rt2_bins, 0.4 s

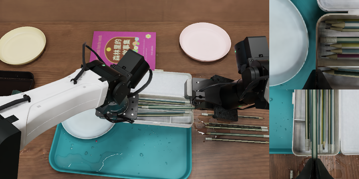R 308 -148 140, 18 49 -85, 98 -4 18, 5. L 312 61 91, 23 1 -97, -6 -100 -3, 2. Camera 1 -14 729, 52 5 -85, 4 -100 -4

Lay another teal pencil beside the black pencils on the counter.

0 138 125 128 131 145 126 251 128 128 128 128 128 128 255
